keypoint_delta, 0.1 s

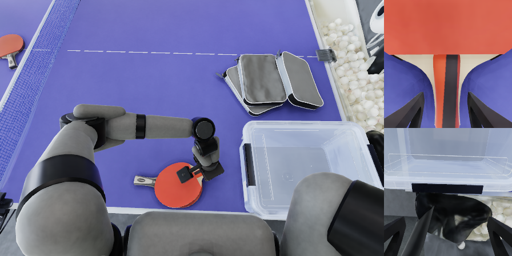R 546 492 153, -1 100 0, -2 0 100, 89. L 52 740 179, 0 100 0, -46 0 89, 47. Camera 775, 0 91 42, 100 0 0

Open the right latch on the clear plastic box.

R500500500500500505499500496 L499502501496499504501500497
